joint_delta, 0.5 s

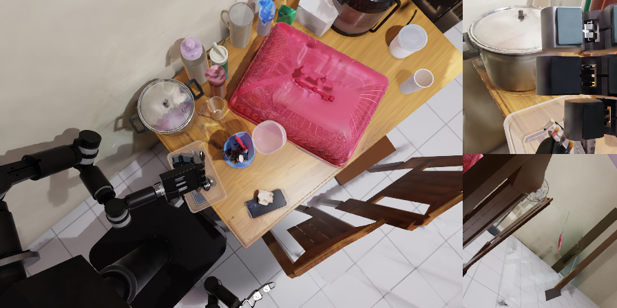R joints 96 -74 -122 -49 87 -127 -9, 342 -470 185, 93 -1 -35, 2 100 1, 114, tips -112 -40 144, -162 -174 130, -136 -195 131, -109 -214 123. L joints -117 -73 -22 108 -148 78 -16, 423 134 173, 5 70 -72, 99 8 14, 0, tips -112 75 122, -89 84 101, -54 88 104, -33 107 98. Camera 507 -60 1286, 8 8 -99, 69 -72 0

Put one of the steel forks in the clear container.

Rt500500500i500500500m500500500r500500500 L535504493459530451480500t500500500i499501501
